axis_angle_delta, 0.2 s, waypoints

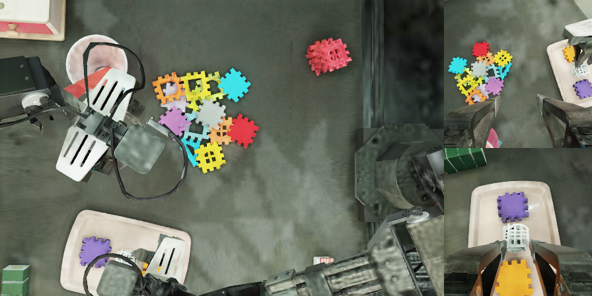R -158 57 63, 16 52 -84, 95 -31 -1, 27. L 48 52 182, -23 -42 -88, -88 47 1, 50. Camera 13 3 840, 4 -13 -99, 0 -99 13

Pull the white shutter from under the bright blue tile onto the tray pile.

right position: -0.6 0.1 -0.5; rotation: 0.12 -0.30 0.95 2.0; gripper: 2.2
left position: 0.0 0.0 0.0; rotation: -0.10 -0.55 0.83 0.6; gripper: 5.1
